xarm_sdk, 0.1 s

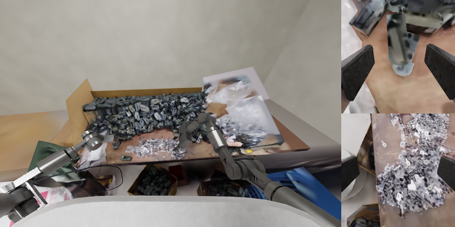R 586 -31 126, 2 49 -87, 100 -2 1, 94. L 636 473 83, 51 3 -86, 7 -100 1, 58. Base. Camera 58 1 858, 77 0 -64, 1 -100 1
right.set_servo_cartesian([586.2, -30.7, 126.1, 179.4, -29.6, 89.2])
right.set_gripper_position(849)
left.set_servo_cartesian([635.5, 472.6, 82.8, 179.5, -30.5, 4.5])
left.set_gripper_position(529)
base.move(0.0, 0.0, 0.0)

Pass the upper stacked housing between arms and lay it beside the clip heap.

right.set_servo_cartesian([586.4, -30.9, 126.0, 179.3, -29.6, 89.2])
left.set_servo_cartesian([637.7, 471.2, 70.8, 179.7, -30.2, 6.9])
